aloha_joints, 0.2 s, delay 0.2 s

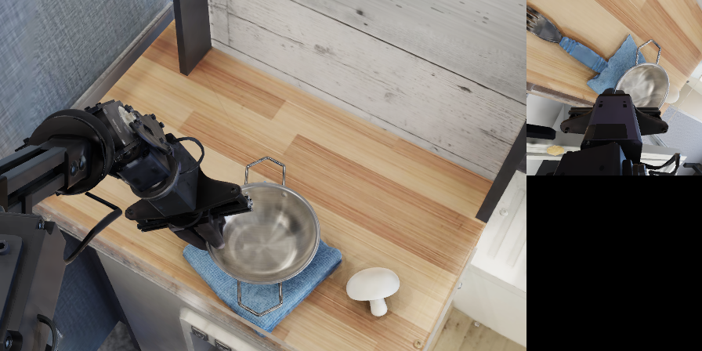R joints 26 -4 47 -33 44 18, 229 47 59, 18 -31 -93, 50 -79 36, 6. Camera 14 -140 616, 44 27 -86, 53 -85 0
[0.459, -0.074, 0.822, -0.582, 0.772, 0.318, 0.12]

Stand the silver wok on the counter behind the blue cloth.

[0.422, -0.066, 0.791, -0.578, 0.757, 0.212, 0.00]
